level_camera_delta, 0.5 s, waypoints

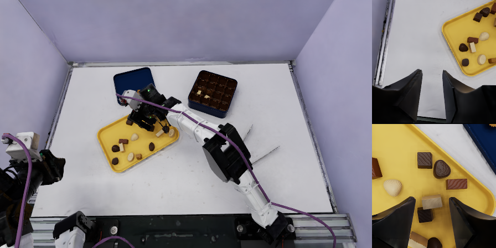R -191 756 390, -68 70 23, 31 -1 95, 53. L -403 592 168, -9 54 84, 100 0 10, 30. Camera 803, -1 90 44, 100 1 0

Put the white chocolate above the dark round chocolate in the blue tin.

R501519500499500499501 L500500500500500500501
